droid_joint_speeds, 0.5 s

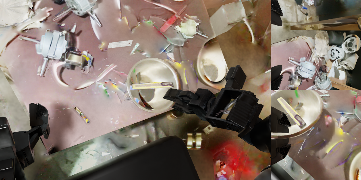R joints 34 -9 -10 -115 -94 37 -46, 246 -207 43, 40 25 -88, -74 -48 -47, 12. L joints 33 11 3 -138 9 46 -4, 362 218 169, 78 -14 -61, -16 -99 2, 82. Camera 209 140 863, 12 -29 -95, -38 -90 23

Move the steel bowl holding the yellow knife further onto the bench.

[0.01, -0.14, 0.12, 0.02, -0.06, -0.16, 0.03, 1.00, 0.00, 0.00, 0.00, 0.00, 0.00, 0.00, 0.00, 0.00]
